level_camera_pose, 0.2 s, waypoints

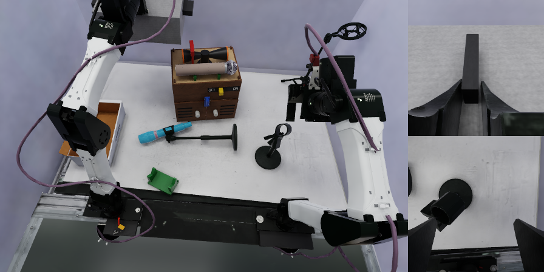R 322 535 419, 14 75 65, 99 -10 -9, 86. L -197 361 752, 5 -6 100, 100 2 -5, 16. Camera 849, 2 85 53, 100 -2 0
R580634355514575565599490491086 L451590438505494600600502495016

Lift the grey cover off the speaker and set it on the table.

L438593441508492599600501493000
